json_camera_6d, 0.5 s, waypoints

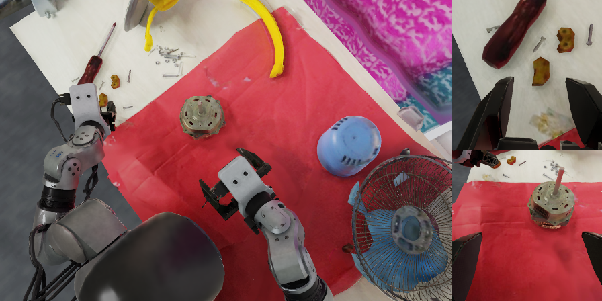R -5 32 792, -54 -52 66, 77 -62 15, 81. L -270 -96 957, -9 -56 83, 99 -11 4, 45. Camera 949, 0 -22 -98
{"right": {"position": [-0.005, 0.032, 0.792], "rotation": [-0.333, -0.590, -0.735, 0.772, -0.618, 0.146], "gripper": 0.081}, "left": {"position": [-0.270, -0.096, 0.957], "rotation": [-0.072, -0.824, -0.562, 0.993, -0.111, 0.035], "gripper": 0.045}}

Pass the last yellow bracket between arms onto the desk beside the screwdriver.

{"right": {"position": [-0.005, 0.031, 0.792], "rotation": [-0.333, -0.591, -0.735, 0.773, -0.618, 0.146], "gripper": 0.081}, "left": {"position": [-0.270, -0.099, 0.917], "rotation": [-0.074, -0.828, -0.555, 0.994, -0.107, 0.027], "gripper": 0.046}}
